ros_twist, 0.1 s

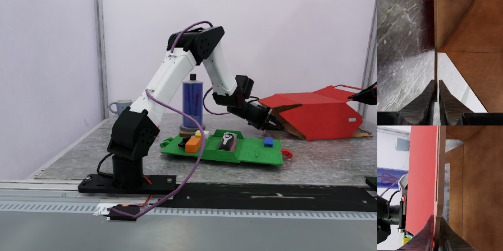R 462 -382 132, 72 67 -19, 5 -32 -95, 2. L 385 -126 35, 19 -88 -43, 7 -43 90, 2. Camera -551 157 300, 96 4 -26, 4 -100 0

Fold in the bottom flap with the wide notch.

right_twist: {linear: {x: -0.019, y: -0.005, z: 0.002}, angular: {x: -0.03, y: 0.00, z: 0.00}}
right_gripper: {position: 0.000}
left_twist: {linear: {x: 0.000, y: 0.000, z: 0.000}, angular: {x: 0.00, y: 0.00, z: 0.00}}
left_gripper: {position: 0.000}
